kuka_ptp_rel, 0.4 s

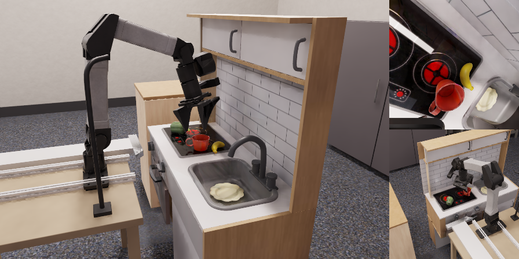R joints 8 95 76 -58 13 -29, 315 -13 140, 25 -19 -95, 54 -78 30, 74. Camera 27 -908 491, 29 89 -36, 95 -31 0

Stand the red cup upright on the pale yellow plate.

PTP_REL {A1 1.55, A2 0.59, A3 0.47, A4 -0.42, A5 0.84, A6 3.62}
